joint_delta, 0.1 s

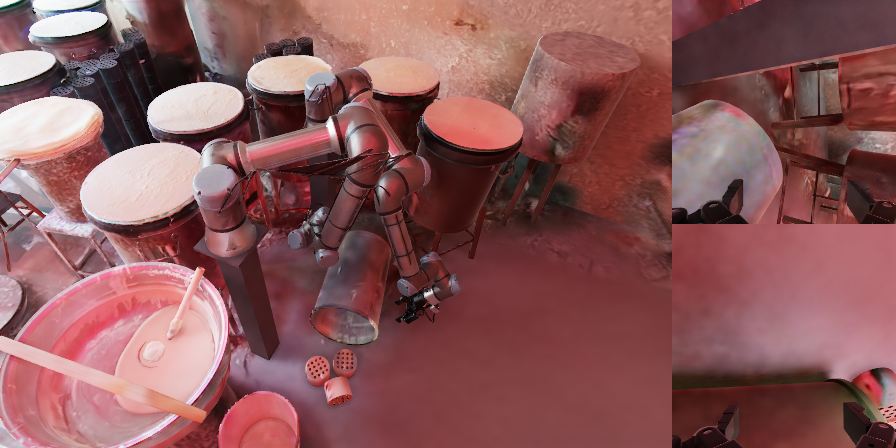R joints -118 30 27 -116 -124 146, -482 -35 130, 63 30 -71, -32 94 12, 88. L joints 305 -11 120 -69 56 -114, -151 -150 401, -19 -82 -54, -15 -52 84, 88. Camera -598 846 1602, 29 -62 -73, -91 -42 0

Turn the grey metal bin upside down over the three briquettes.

R501539453480502535500 L577628469421587493500
